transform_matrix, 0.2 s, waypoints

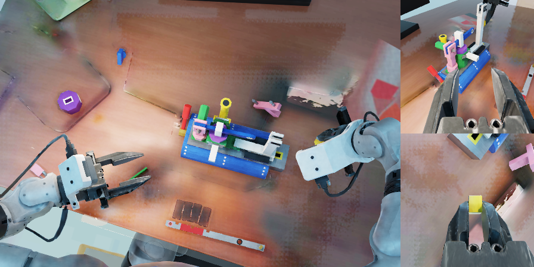R 337 -161 80, 9 35 -93, 75 59 29, 14. L 197 132 155, 55 -82 -16, -82 -56 6, 36. Camera 97 3 961, 22 6 -97, 26 -96 0
right matrix: -0.655 0.750 0.091 0.337 0.727 0.592 0.348 -0.161 0.207 0.294 -0.933 0.080; gripper: 0.014
left matrix: 0.137 -0.825 0.549 0.197 -0.098 -0.563 -0.821 0.132 0.986 0.058 -0.158 0.155; gripper: 0.036

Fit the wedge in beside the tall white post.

right matrix: -0.429 0.903 0.023 0.325 0.781 0.358 0.512 -0.132 0.454 0.238 -0.859 0.094; gripper: 0.000
left matrix: 0.141 -0.823 0.551 0.196 -0.094 -0.565 -0.820 0.132 0.986 0.064 -0.157 0.154
